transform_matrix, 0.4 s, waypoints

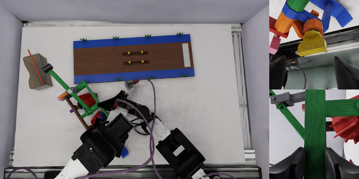R 344 130 101, 38 92 6, -6 9 -99, 28. L 194 90 187, 2 2 -100, -32 -95 -3, 63. Camera 310 -6 841, 13 -1 -99, 0 -100 1
right matrix: 0.922 -0.062 0.382 0.344 -0.376 0.095 0.922 0.130 -0.094 -0.994 0.064 0.101; gripper: 0.028
left matrix: 0.949 -0.316 0.025 0.194 -0.316 -0.949 0.019 0.090 0.017 -0.026 -1.000 0.187; gripper: 0.063

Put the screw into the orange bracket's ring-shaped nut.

right matrix: 0.922 -0.063 0.383 0.344 -0.376 0.097 0.921 0.130 -0.095 -0.993 0.065 0.101; gripper: 0.000
left matrix: 0.992 0.125 -0.002 0.190 0.125 -0.992 -0.003 0.090 -0.003 0.003 -1.000 0.190; gripper: 0.064
